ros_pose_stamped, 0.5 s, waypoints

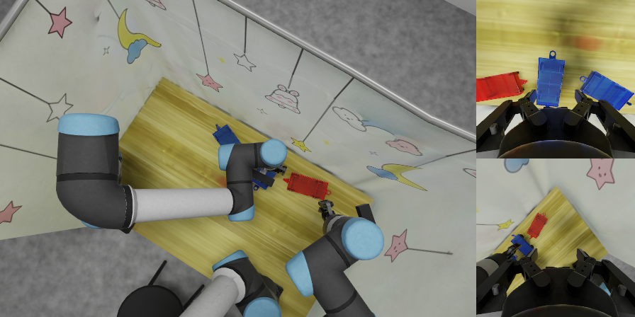R 332 -320 338, 3 -4 -100, -69 -73 0, 85. L 429 -83 103, 0 1 -100, -8 100 1, 84. Camera 263 -78 1202, 12 9 -99, 51 -86 -1
right_pose: {position: {x: 0.3322, y: -0.3198, z: 0.3376}, orientation: {x: 0.929, y: -0.369, z: 0.022, w: 0.011}}
right_gripper: {position: 0.0850}
left_pose: {position: {x: 0.4290, y: -0.0826, z: 0.1032}, orientation: {x: -0.038, y: 0.999, z: 0.003, w: 0.001}}
left_gripper: {position: 0.0844}

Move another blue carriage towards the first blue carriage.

right_pose: {position: {x: 0.3321, y: -0.3198, z: 0.3375}, orientation: {x: 0.929, y: -0.369, z: 0.021, w: 0.011}}
left_pose: {position: {x: 0.4411, y: 0.0072, z: 0.0929}, orientation: {x: -0.304, y: 0.953, z: 0.003, w: -0.001}}
left_gripper: {position: 0.0845}
